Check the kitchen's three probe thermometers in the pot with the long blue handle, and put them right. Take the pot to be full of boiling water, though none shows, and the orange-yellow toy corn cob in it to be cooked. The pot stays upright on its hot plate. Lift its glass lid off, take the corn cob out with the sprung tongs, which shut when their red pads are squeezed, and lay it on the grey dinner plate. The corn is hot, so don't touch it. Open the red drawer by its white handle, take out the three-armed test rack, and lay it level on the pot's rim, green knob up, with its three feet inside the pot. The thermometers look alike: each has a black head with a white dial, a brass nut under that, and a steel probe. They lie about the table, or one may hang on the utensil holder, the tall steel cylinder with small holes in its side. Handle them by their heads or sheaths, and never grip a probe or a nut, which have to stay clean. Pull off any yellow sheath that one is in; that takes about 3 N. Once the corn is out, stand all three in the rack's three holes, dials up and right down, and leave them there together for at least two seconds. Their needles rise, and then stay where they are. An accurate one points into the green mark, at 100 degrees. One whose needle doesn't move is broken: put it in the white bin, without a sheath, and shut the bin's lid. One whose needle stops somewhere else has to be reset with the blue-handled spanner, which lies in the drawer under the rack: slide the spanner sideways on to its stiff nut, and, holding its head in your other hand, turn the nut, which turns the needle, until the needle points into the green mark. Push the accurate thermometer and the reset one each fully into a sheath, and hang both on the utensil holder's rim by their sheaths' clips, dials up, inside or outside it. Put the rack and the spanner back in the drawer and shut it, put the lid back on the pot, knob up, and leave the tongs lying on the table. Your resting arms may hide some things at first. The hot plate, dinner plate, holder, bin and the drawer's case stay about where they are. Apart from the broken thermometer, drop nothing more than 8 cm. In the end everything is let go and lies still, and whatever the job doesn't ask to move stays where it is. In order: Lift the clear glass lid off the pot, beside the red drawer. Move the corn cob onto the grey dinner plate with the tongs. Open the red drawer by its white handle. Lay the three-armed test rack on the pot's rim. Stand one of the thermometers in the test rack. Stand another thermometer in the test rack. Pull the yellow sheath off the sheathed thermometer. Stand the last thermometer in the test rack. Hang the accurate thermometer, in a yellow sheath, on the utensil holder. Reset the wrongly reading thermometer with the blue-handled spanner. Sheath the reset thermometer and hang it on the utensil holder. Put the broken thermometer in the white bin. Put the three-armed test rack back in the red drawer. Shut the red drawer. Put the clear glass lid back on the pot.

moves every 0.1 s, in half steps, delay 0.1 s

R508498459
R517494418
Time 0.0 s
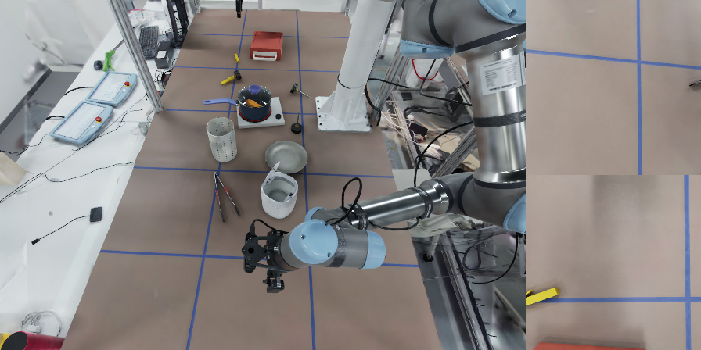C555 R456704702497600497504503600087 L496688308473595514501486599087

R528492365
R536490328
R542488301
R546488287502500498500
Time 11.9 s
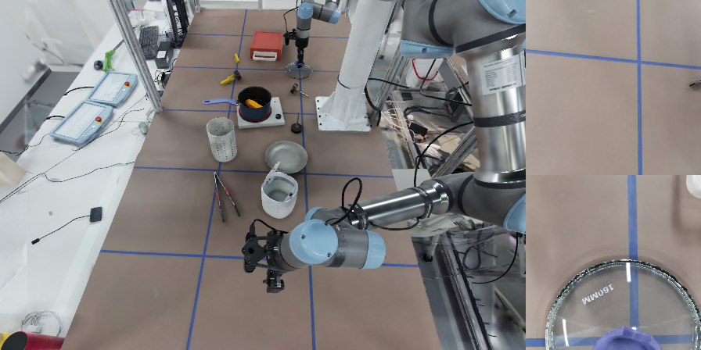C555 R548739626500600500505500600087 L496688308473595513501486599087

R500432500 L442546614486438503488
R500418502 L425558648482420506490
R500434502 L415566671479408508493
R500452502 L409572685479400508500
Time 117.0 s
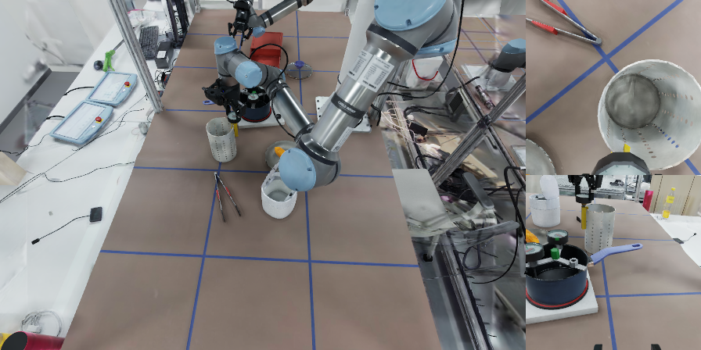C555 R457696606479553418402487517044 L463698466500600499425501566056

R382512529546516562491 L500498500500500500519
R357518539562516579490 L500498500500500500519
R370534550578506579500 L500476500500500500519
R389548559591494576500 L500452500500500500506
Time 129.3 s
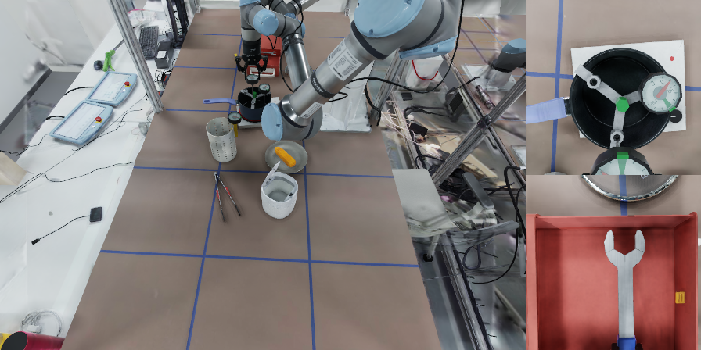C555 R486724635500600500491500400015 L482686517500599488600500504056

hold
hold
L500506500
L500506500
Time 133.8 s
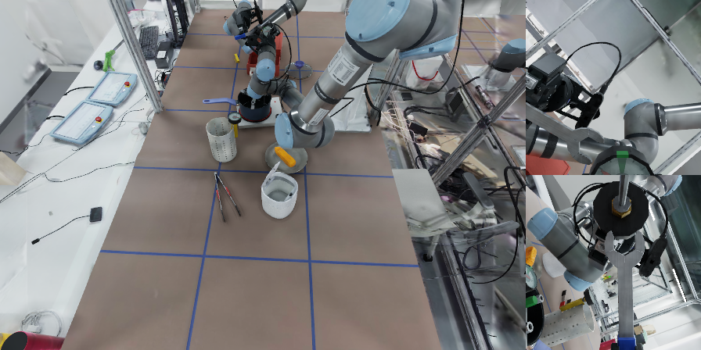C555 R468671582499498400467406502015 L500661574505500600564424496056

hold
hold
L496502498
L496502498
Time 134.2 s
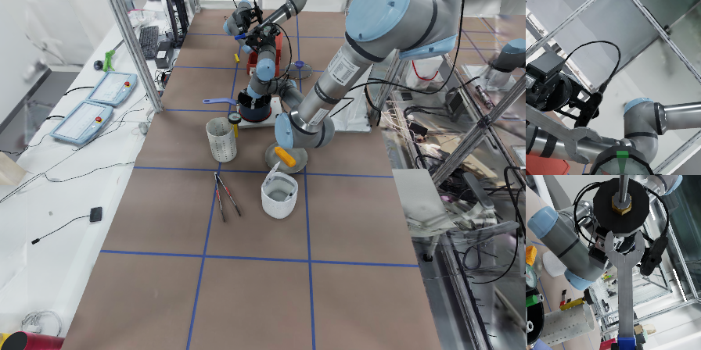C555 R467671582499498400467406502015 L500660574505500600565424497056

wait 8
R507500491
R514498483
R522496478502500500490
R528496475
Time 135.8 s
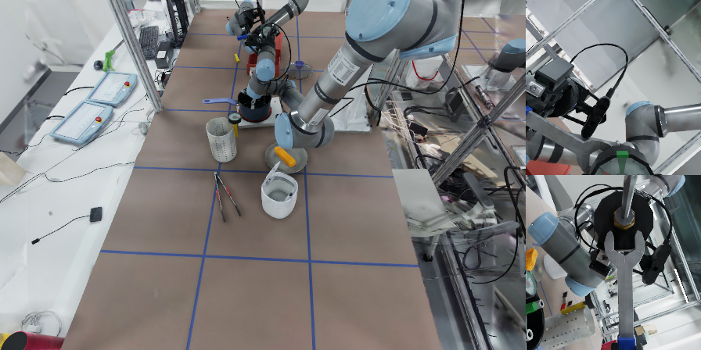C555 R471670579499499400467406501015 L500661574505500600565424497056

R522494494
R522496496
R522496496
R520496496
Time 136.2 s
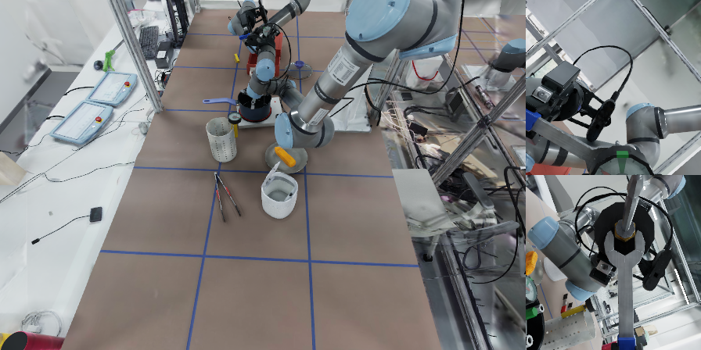C555 R474669579499499400467406501015 L500661574505500600565424497056

R516496497
R512498497
R508500497
R506500497
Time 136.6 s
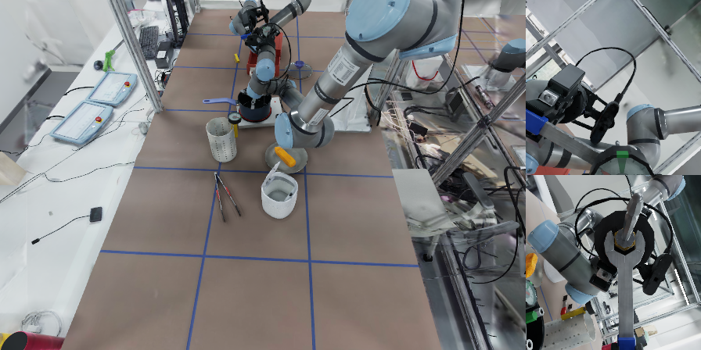C555 R475669579499499400467406501015 L500661574505500600565424497056

R504502498
R502502498
hold
hold
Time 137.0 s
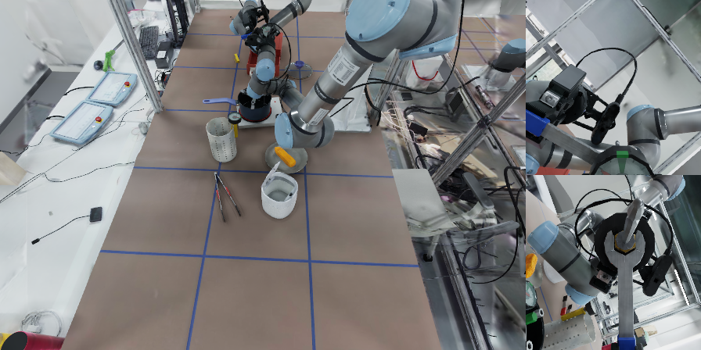C555 R476669579499499400467406501015 L500661574505500600564424497056

hold
L500500500499500488490
L500498500498500474490
L500498500498500462490
L500498500498500454490
L500498500497500448490
L500498500497500446490
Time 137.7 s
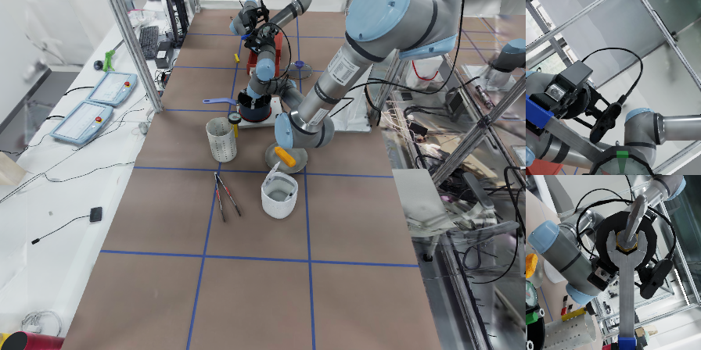C555 R476669579499499400467406501016 L500661574505500600552414497056

L500498500497500446490
L500498500497500444490
L500498498497500444490
L500498498497500444490
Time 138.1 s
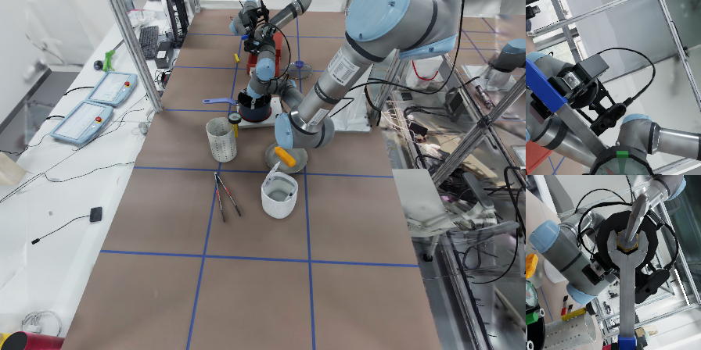C555 R476669579499499400467406501016 L500660574505500600531405499056

L500500498497500444490
L500500498497500446490
L500500498497500446490
L500498500497500446490
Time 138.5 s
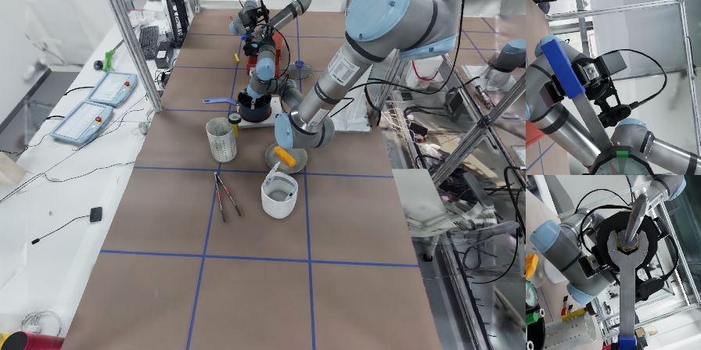C555 R476669579499499400467406501016 L500660574505500600508400500056

L500498500497500446490
L500498500499500444490
L500498500499500444490
L500498498499500444490
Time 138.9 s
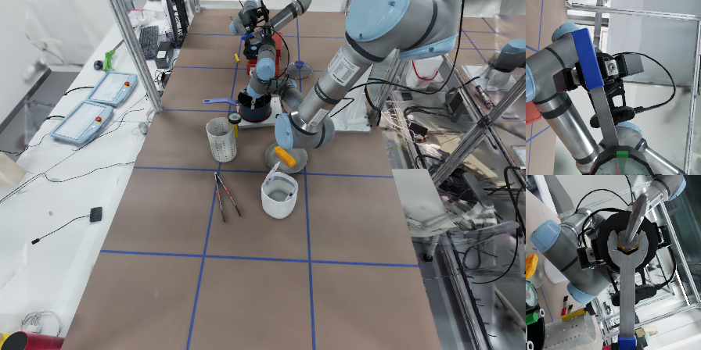C555 R476669579499499400467406501016 L500660574505500600485401501056

L500498498498500458490
L500500500499500472490
L500500500499500484490
L500500500499500492490
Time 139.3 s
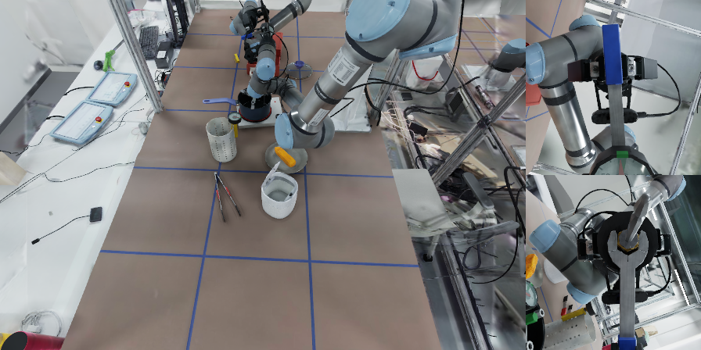C555 R476669579499499400467406501016 L500660574505500600469405501056

hold
hold
hold
L500500498500500504490
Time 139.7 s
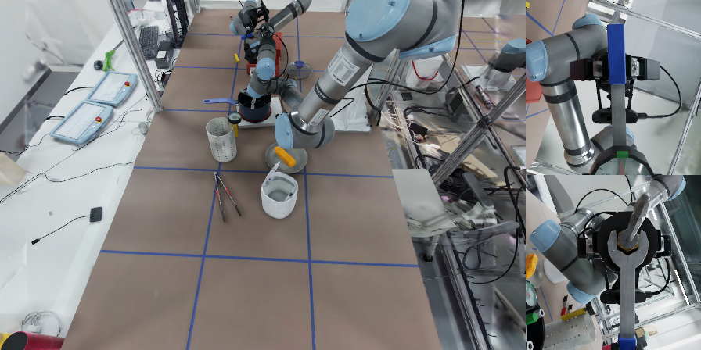C555 R476669579499499400467406501016 L500660574505500600467405501056

L500502498501500510490
R494502499 L500502498501500510490
R486504499 L500502498501500508490
R480508500
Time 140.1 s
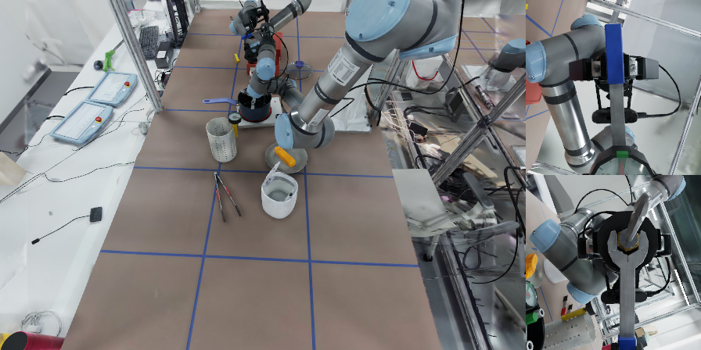C555 R475669579499499400467406501016 L500660574505500600470405501056

R476508498
R466512499
R458514500
R450516499
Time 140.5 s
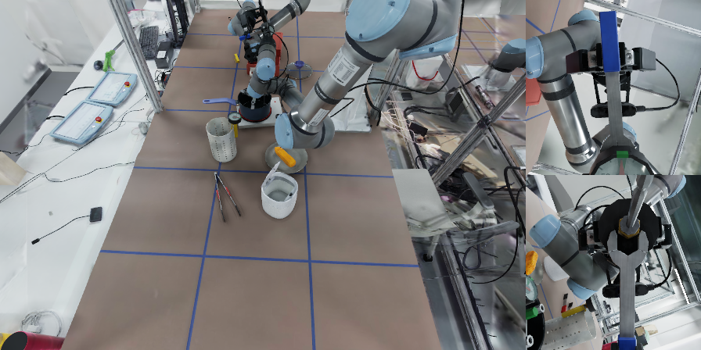C555 R472670579499499400467406501016 L500660574505499600472404501056

R446518499
R458514500 L498502474
R470508499 L497500446
R484504499 L496498418
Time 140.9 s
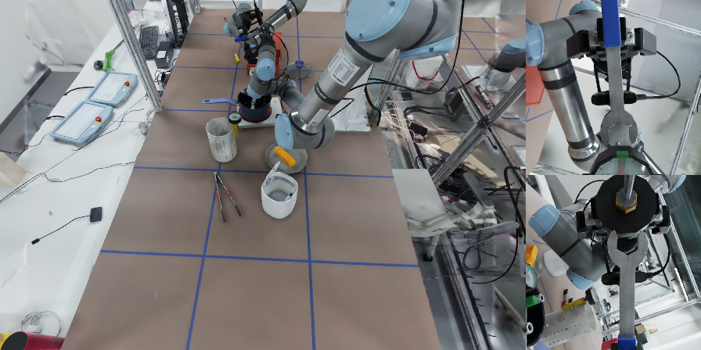C555 R466672579499499400467406501016 L500661573505500600471404501056

R492502499 L494494396
R496500500 L494494388
L493494384
L494494410
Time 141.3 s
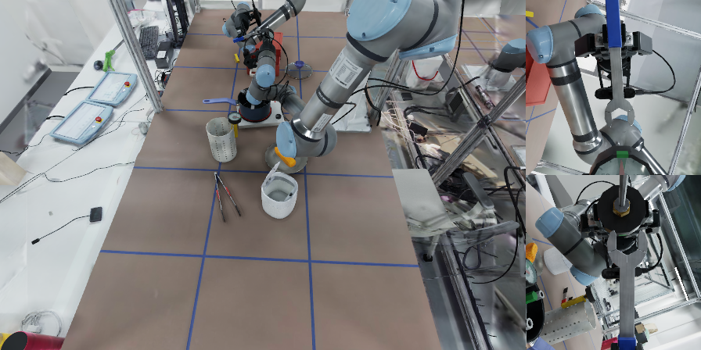C555 R465673579499499400467406501016 L500661561505500600471404501056

L496494438
L497494464
L498494482
L499494492
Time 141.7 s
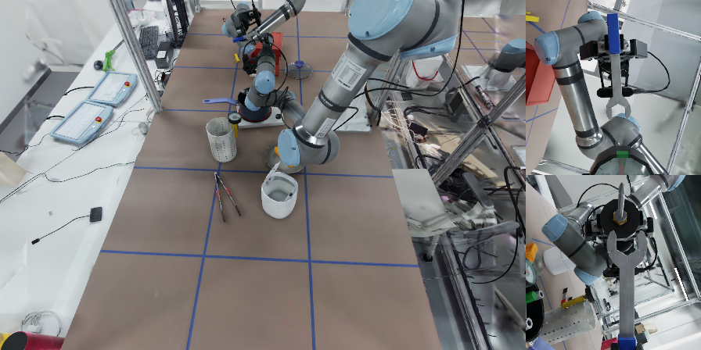C555 R465673579499499400467406501016 L499661553505500600471404501056

L500494496
L500494498
L500494500
L500496500
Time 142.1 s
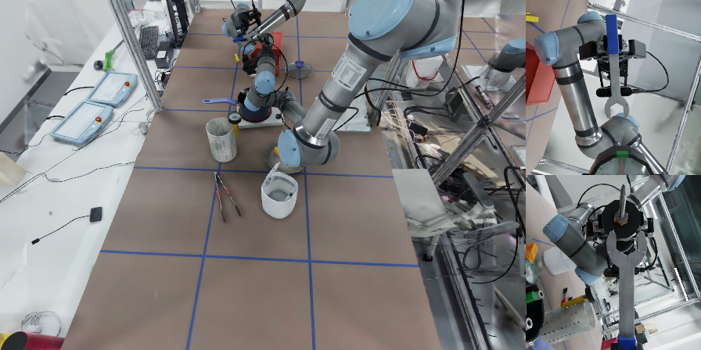C555 R465672579499499400467406501016 L499660553505500600471404501056

hold
hold
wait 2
R473500490521512506490
R446498481541526514490
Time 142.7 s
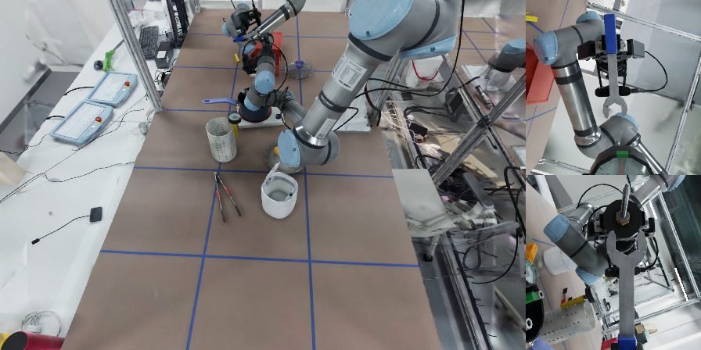C555 R465673579499500400467406501016 L499660553505500600471404501056

R422520485568538522490
R407542493591546528490
R422584527609542528490
R439620560621534527490
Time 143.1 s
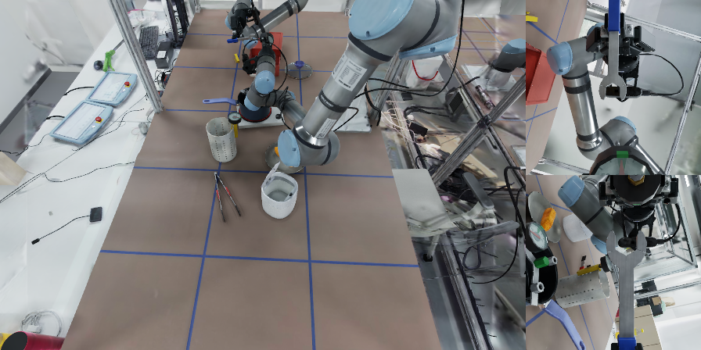C555 R456675576482526405474406479015 L499660553505500600471404501056

R475648601630520520490
R505668636636510514490
R543674665635498504490
R576676688634488494490
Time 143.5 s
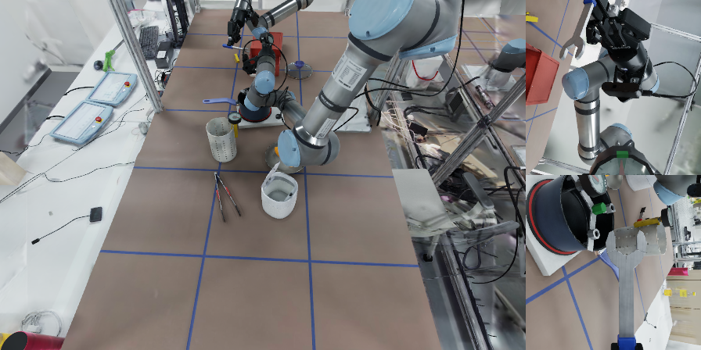C555 R451689584470561426477420444015 L499660553505500600471404501056

R605668701625480484490
R628658711618474477490
R646644709606470470490
R655630703593468467490
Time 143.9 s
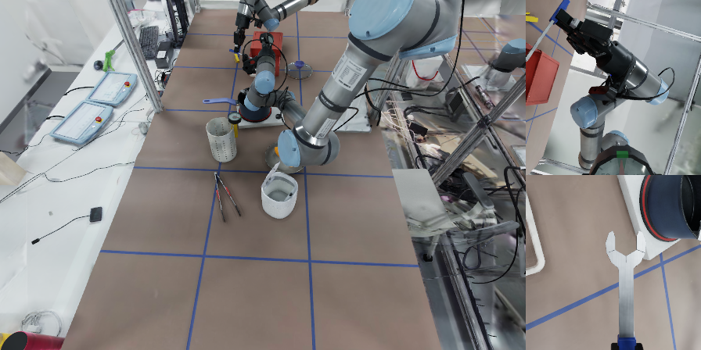C555 R461708606477589462478457412015 L499660553505500600471404501056

R654614685577468465490
R648606667567470466490
R618600630550476471490
R589598596536482479490
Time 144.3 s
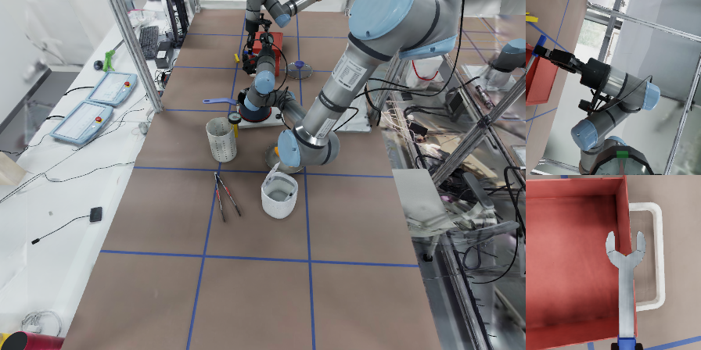C555 R478722628493599491486490401015 L499660553505500600471404501056

R558600559523490486490
R533602533513494491490
R518606518508498495490
R509606507
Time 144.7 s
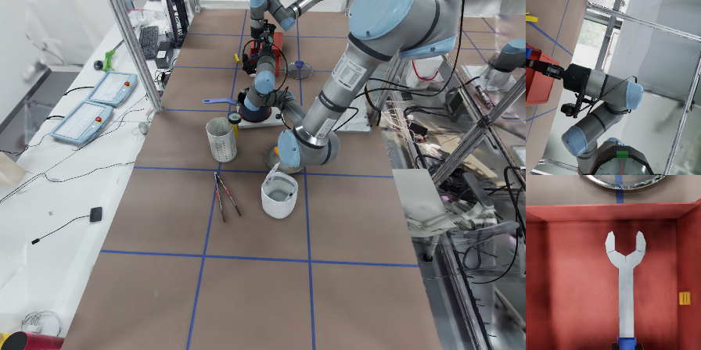C555 R485733635500600500490500400015 L499660553505500600471404501056

R504590502
R502572498
R502554498
R502540498
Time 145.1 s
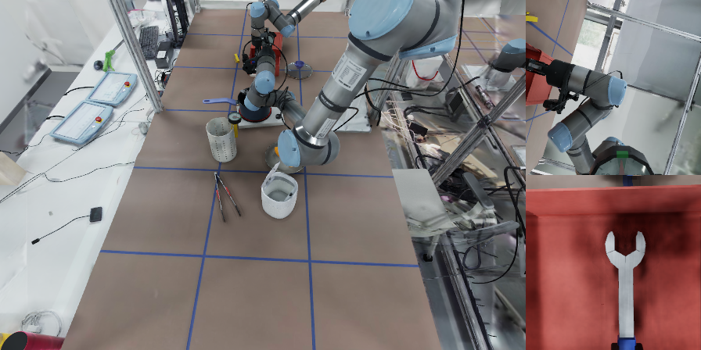C555 R486744635500600501490501400015 L499660553505500600471404501056

R500526498
R500516496
R500510496500498500521
R500506496500498500521
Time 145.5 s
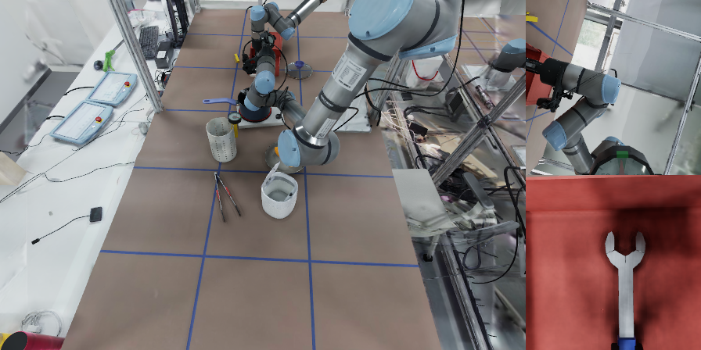C555 R486746635500600501490501400015 L499660553505500600471404501056

R500504496500498500521
R500502496500498500521
R500500498500500500518
hold
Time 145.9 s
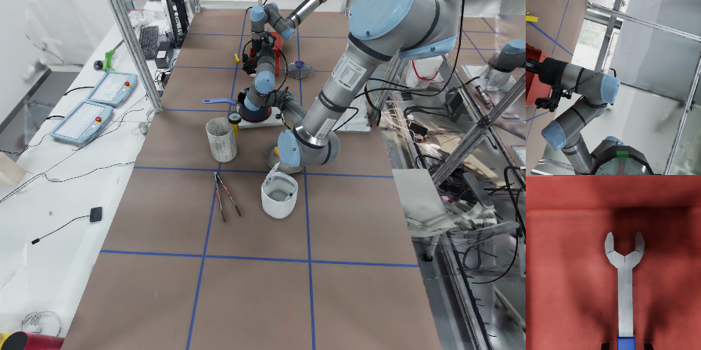C555 R486747635500600501491501400036 L499660553505500600471404501056

hold
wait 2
R500456500
R500412500
R489364509500504502509
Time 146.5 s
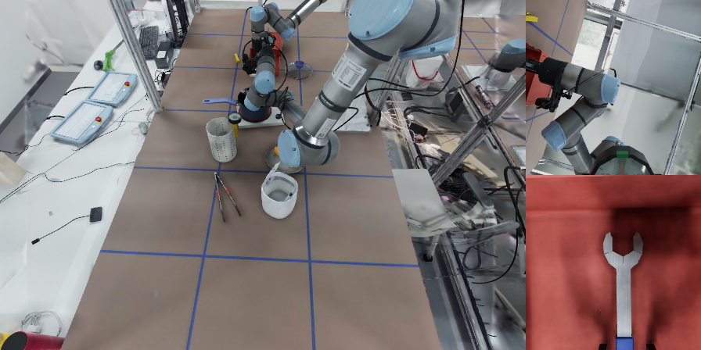C555 R486745635500600501491501400036 L499660553505500600471404501056

R478332520503506506509
R435366556509518515509
R396412590516530525509
R363460621521542532500
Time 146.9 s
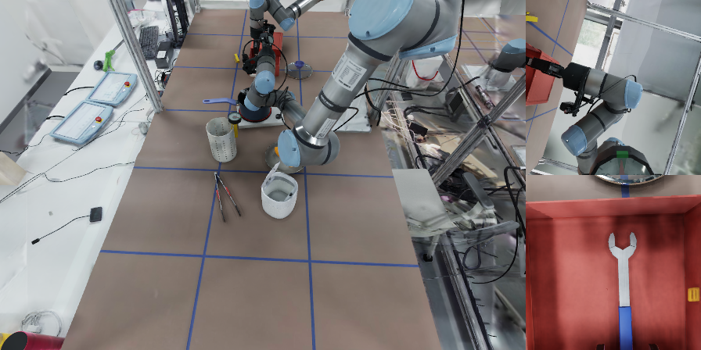C555 R481728638497600503486502401045 L499660553505500600471404501056

R340494639523552536500
R334520654515568533500
R334532660507580528500
R343544665492598519500
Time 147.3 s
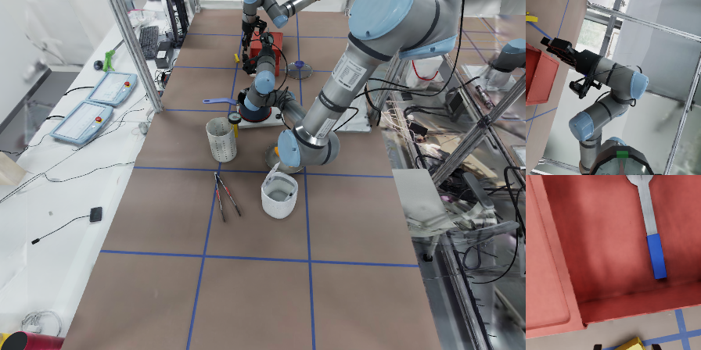C555 R462728655485598513463507407045 L499660553505500600471404501056

R351552668477610510500
R381548646461616496500
R409542623448618485500
R454524567433608466500
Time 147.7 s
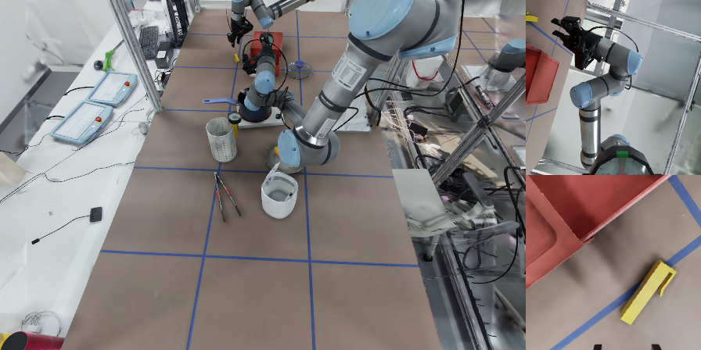C555 R446734673488599510426497433045 L499660553505500600471404501056

R491506515422596455500
R515518470428574456500
R529536441438554462500
R525534447459534474500
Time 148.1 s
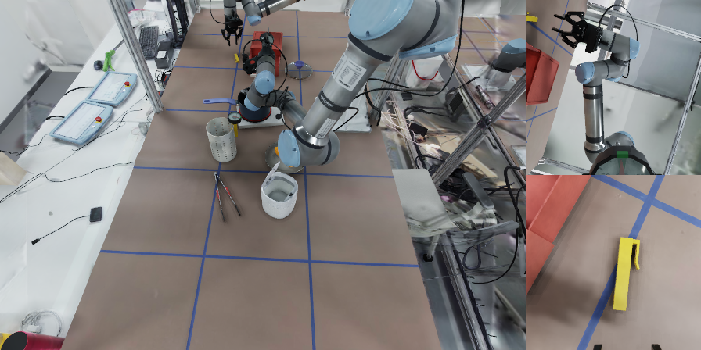C555 R445737675503598481406496467045 L499660553505500600471404501056

R519526462474520484500
R512516477487510491500
R507510487493504495500
R503504494
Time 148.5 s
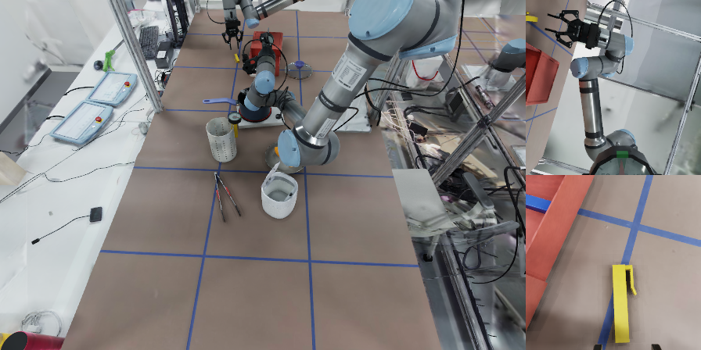C555 R447740670507595471403500475045 L499660553505500600471404501056

R502502496
hold
hold
hold
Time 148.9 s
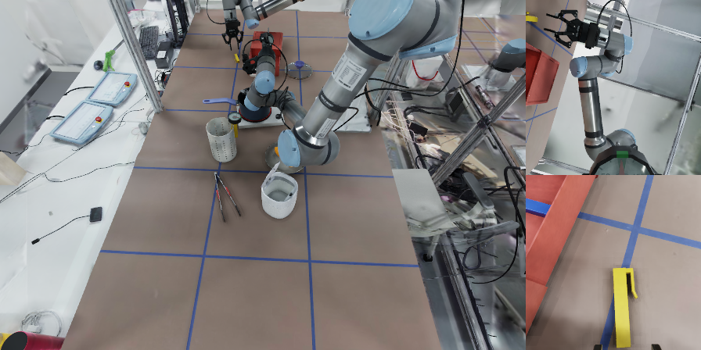C555 R447741670508595470403500475045 L499660553505500600471404501056

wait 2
R506512483500496502500
R513524463500492502500
R514536459500492502500
R514542460500494500500
R509538471
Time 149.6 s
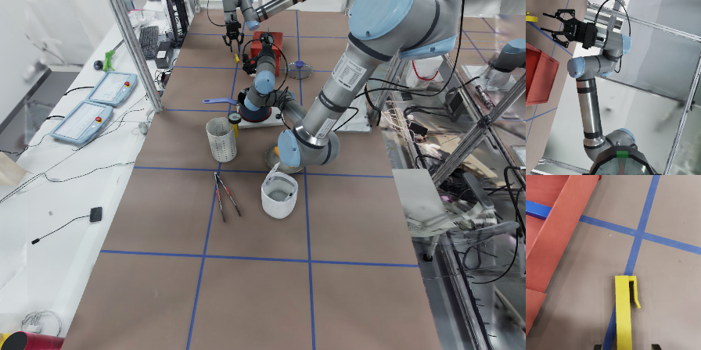C555 R448744666508595470404500472045 L499660553505500600471404501056

R506532481
R503526488
R503522492
R502516496
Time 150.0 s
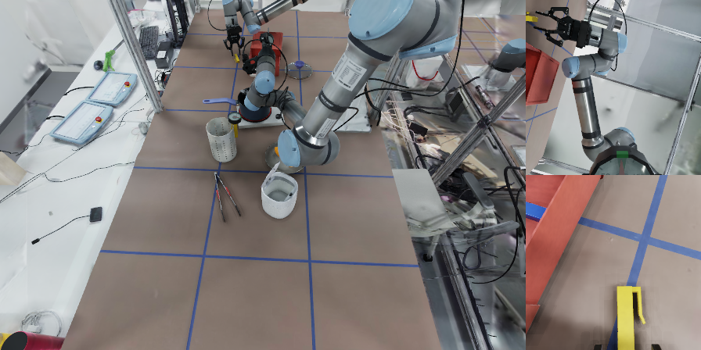C555 R449747664509595470404500472045 L499660553505500600471404501056

R502510498
R500506500
hold
R500502500500500500460
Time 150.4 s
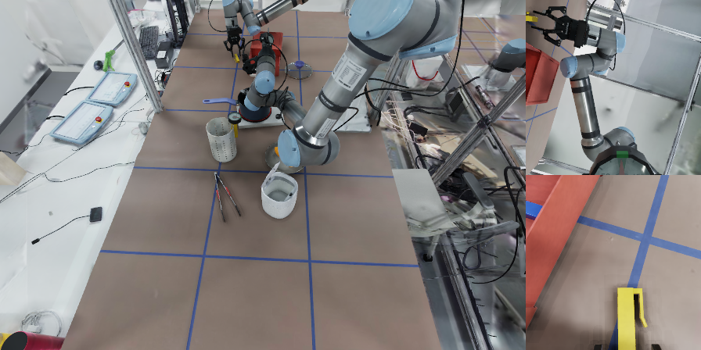C555 R449748663509595470404500472045 L499660553505500600471404501056

R500502500500500500460
R500500500500500500460
hold
R500500500500500502464
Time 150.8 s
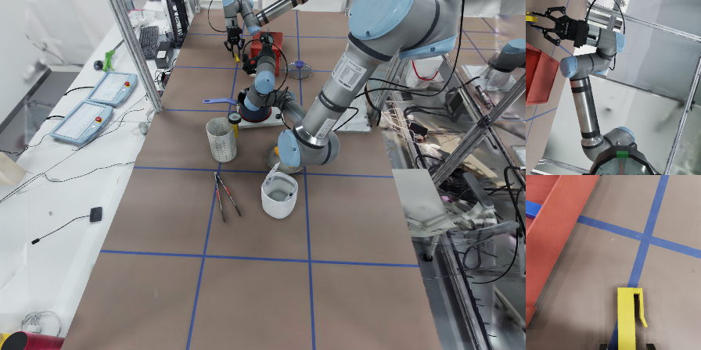C555 R449749663509595470404500472022 L499660553505500600471404501056

R500500500500500502478
R500500500500500500485
R500500500500500500485
R500500502500500500485
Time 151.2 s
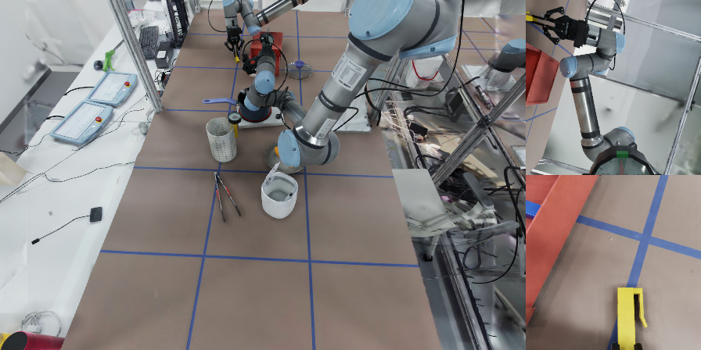C555 R449749663508595470404500472014 L499660553505500600471404501056

hold
R500482502 L467504509486502519490
R500462502 L433506516473504537490
R509424485498502500490 L402508523459504554490
R517392470496506500490 L380510527452504565490
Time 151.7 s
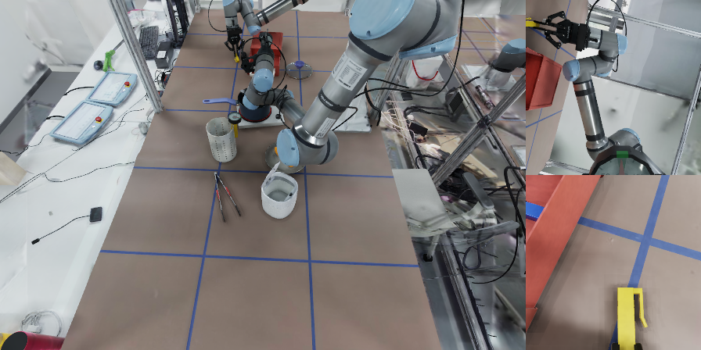C555 R450746663509595470404500472014 L495660554506507600480402508056

R536370434492510499490 L402508521461504552490
R552358407490514499490 L429506515471502537490
R566350383486518499490 L456502506484502520490
R574348371484520497490 L476502502491500511490
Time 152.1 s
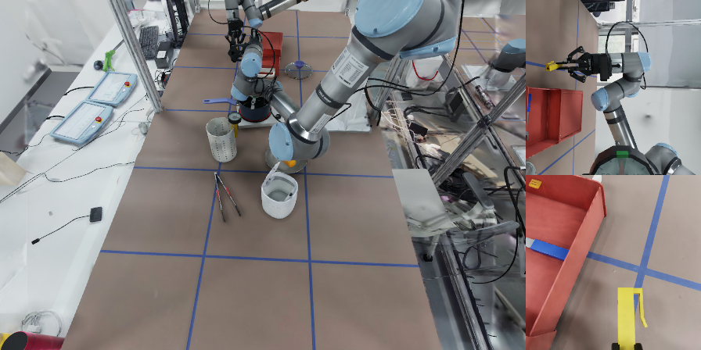C555 R454731655508594467403499476014 L484661557504523597500403523056

R578346364484522497490 L486500501496500504490
R581348360484522497490 L492500501
R583348358484522497490 L496500500
R583348356484522497490
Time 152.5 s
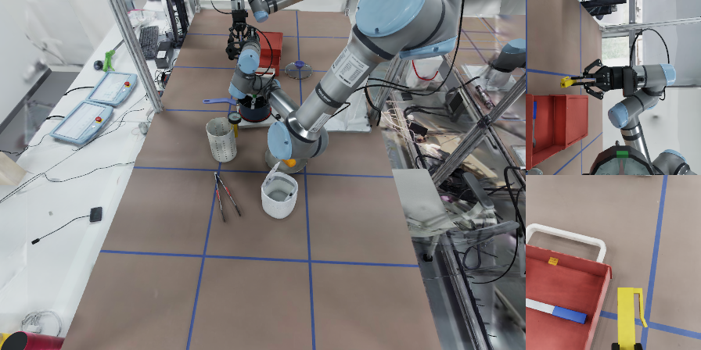C555 R463713638505592460401498485014 L483662557504525597502403525056

R583348356482522498490
R583348356482522498490
R583348356482522498490
R583348356482522500490
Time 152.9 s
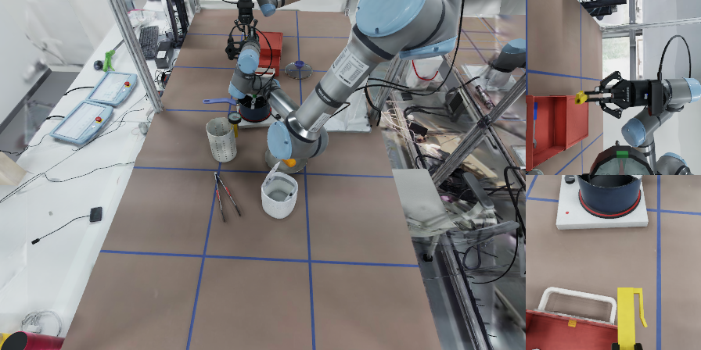C555 R473695621502588453400499494014 L483662557503525597502403525056

R578358364484522499490
R575366373486520499490
R556402406490516499490
R536434438492510499490
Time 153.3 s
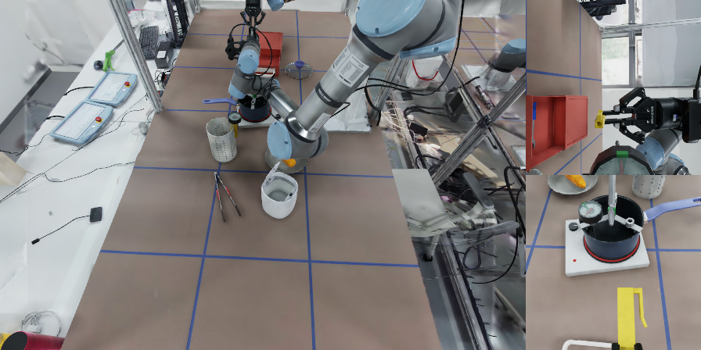C555 R482678605497585448400499503014 L483661557503525597502403525056

R521462464496506500490
R510482483
R503492492
R502496496
